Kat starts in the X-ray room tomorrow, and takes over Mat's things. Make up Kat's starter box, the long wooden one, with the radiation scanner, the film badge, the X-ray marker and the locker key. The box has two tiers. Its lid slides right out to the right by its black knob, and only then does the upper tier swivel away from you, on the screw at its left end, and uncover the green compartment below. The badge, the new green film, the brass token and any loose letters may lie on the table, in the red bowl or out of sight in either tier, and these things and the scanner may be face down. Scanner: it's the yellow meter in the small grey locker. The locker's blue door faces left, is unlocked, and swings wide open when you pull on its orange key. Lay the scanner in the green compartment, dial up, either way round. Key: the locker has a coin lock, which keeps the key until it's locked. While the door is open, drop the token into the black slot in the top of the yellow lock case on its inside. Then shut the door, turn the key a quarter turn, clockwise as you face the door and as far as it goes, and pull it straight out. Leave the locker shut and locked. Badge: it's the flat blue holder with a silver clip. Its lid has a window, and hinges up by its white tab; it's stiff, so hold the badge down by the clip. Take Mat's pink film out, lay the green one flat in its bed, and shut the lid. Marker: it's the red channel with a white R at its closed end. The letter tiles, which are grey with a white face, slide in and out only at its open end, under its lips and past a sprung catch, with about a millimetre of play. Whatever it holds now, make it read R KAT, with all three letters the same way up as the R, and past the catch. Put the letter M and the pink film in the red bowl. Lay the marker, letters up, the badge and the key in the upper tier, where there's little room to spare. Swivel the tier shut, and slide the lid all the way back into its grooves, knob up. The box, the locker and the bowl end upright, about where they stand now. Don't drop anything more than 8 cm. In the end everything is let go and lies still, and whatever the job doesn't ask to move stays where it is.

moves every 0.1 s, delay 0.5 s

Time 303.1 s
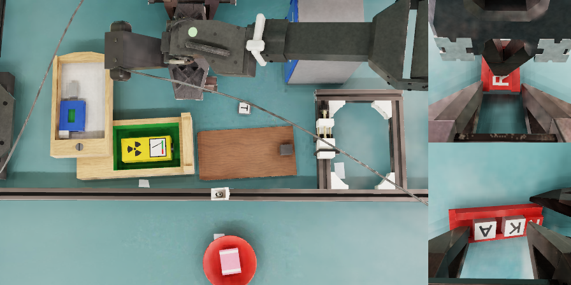C580 R484698322499597524502476597049 L484699331499561421400500502032

R533496466490503494500 L500504501
R534499466490503494500 L500504501
R525500475492503495500 L500504500
R522501478493503496500 L499504501
R520503480494503496500 L500504500
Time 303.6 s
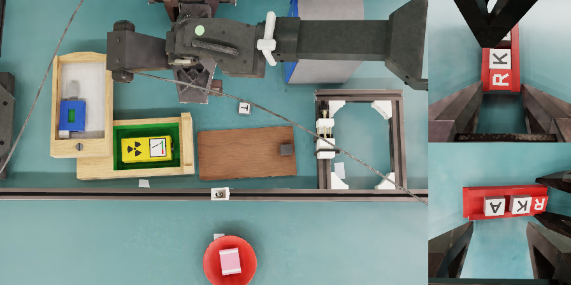C580 R489691317500598519503481598049 L484699331499561421400500502032

R520503481495502496500 L500504501
R517502483496501496500 L499504501
R515503484496501497500 L500504501
R513504486497501497500 L500504501
R510504489498501497500 L500504500
